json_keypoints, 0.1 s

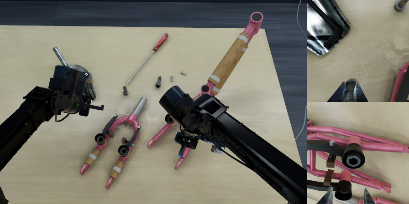R 300 -116 153, 31 -10 -95, -86 39 -32, 34. L 404 217 111, 45 -9 -89, -20 -98 -1, 12. Camera -11 -6 849, 50 0 -86, 0 -100 0
{"right": {"points": [262.5, -103.7, 266.2, 322.9, -126.2, 161.4, 276.3, -104.9, 144.0]}, "left": {"points": [350.8, 227.1, 218.1, 401.1, 201.3, 111.1, 407.6, 232.3, 111.4]}}

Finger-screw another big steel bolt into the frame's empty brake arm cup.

{"right": {"points": [245.8, -115.0, 282.6, 315.8, -88.8, 184.7, 265.0, -89.5, 163.7]}, "left": {"points": [350.7, 227.1, 218.1, 402.2, 207.0, 111.1, 406.3, 226.6, 111.3]}}
